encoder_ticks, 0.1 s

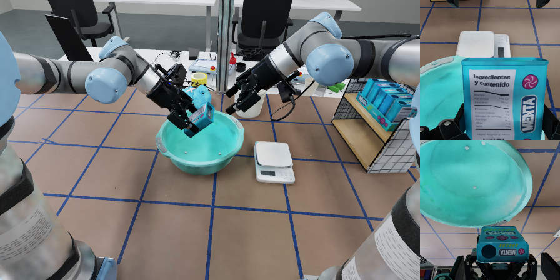R joints 92 -88 107 -112 -45 91, 481 -30 286, -1 70 -71, -100 -2 -1, 88. L joints -89 -94 -116 -60 46 88, 474 57 217, 1 -70 -72, -100 -2 1, 81. Camera -111 -18 674, 74 5 -67, 7 -100 1
3100,1047,3270,778,1534,3086,88,1030,982,728,1369,2572,3051,81

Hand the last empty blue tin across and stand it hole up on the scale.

3120,1057,3281,742,1537,3118,88,1013,970,731,1393,2564,3038,41
